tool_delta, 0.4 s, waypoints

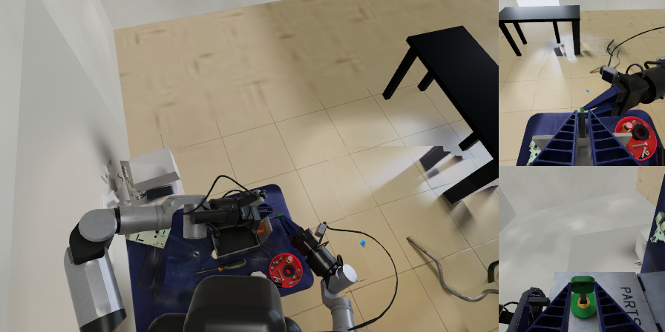R 138 1097 352, -58 -10 81, -19 98 -1, 29. L 86 992 348, 85 47 24, 28 0 -96, 15. Camera 1272, 1 89 46, 100 -1 0

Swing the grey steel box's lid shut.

R500500500500500500471 L500499500500500500485
